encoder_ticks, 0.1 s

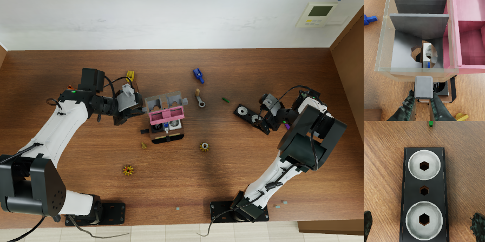R joints -37 117 75 -46 -41 -87, 362 -376 52, 39 51 -76, 79 -62 -1, 93. L joints -7 88 65 -43 46 65, 322 90 185, 19 -75 -63, -98 -18 -8, 14. Camera -46 -36 878, 43 -2 -90, -2 -100 2
1632,3384,2903,1521,1586,1054,93,1966,3054,2788,1555,2574,2788,14

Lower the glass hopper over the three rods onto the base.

1632,3384,2903,1521,1586,1054,94,1964,3056,2720,1606,2554,2789,0
